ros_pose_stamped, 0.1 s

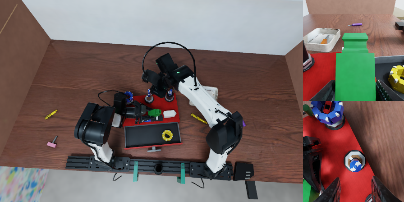R 352 60 195, 14 47 -87, 96 -30 0, 32. L 255 53 103, 6 -99 -14, -100 -6 0, 30. Camera -15 52 931, 38 1 -92, 7 -100 1
right_pose: {position: {x: 0.3515, y: 0.0596, z: 0.1947}, orientation: {x: -0.779, y: -0.575, z: -0.202, w: 0.149}}
right_gripper: {position: 0.0315}
left_pose: {position: {x: 0.2555, y: 0.0531, z: 0.1033}, orientation: {x: 0.552, y: -0.516, z: 0.477, w: 0.449}}
left_gripper: {position: 0.0300}

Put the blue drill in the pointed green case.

right_pose: {position: {x: 0.3505, y: 0.0627, z: 0.1863}, orientation: {x: -0.778, y: -0.574, z: -0.203, w: 0.152}}
right_gripper: {position: 0.0319}
left_pose: {position: {x: 0.2554, y: 0.0531, z: 0.1034}, orientation: {x: 0.551, y: -0.516, z: 0.477, w: 0.449}}
left_gripper: {position: 0.0000}
